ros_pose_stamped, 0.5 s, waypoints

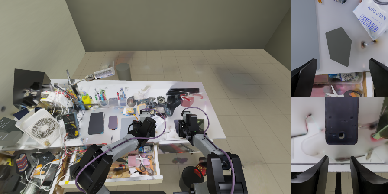R 358 -233 66, 68 1 -73, 1 -100 0, 35. L 362 22 95, 77 -3 -63, -4 -100 -1, 84. Camera -88 14 886, 69 -1 -73, -3 -100 -1
right_pose: {position: {x: 0.3581, y: -0.2329, z: 0.0665}, orientation: {x: -0.931, y: -0.006, z: -0.365, w: 0.002}}
right_gripper: {position: 0.0349}
left_pose: {position: {x: 0.3619, y: 0.0217, z: 0.0948}, orientation: {x: 0.903, y: -0.021, z: 0.429, w: 0.005}}
left_gripper: {position: 0.0845}

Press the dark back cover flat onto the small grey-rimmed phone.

right_pose: {position: {x: 0.3589, y: -0.2333, z: 0.0673}, orientation: {x: -0.931, y: -0.006, z: -0.364, w: 0.002}}
right_gripper: {position: 0.0336}
left_pose: {position: {x: 0.3397, y: 0.0289, z: 0.1097}, orientation: {x: 0.904, y: -0.008, z: 0.427, w: 0.007}}
left_gripper: {position: 0.0853}
